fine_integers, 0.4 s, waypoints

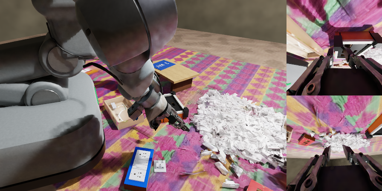R 343 -295 171, 70 -5 -71, 7 100 0, 40. L 371 146 79, -3 -56 -83, 100 -7 1, 28. Camera -5 -793 663, 28 81 -51, 95 -32 0
34293,-29466,17062,884,23607,-335,3997,37143,14625,7941,19608,18185,-5885,2829

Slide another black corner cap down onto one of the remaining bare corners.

34294,-29466,17062,893,23593,-348,4025,37036,14630,6849,19672,18191,-5918,0
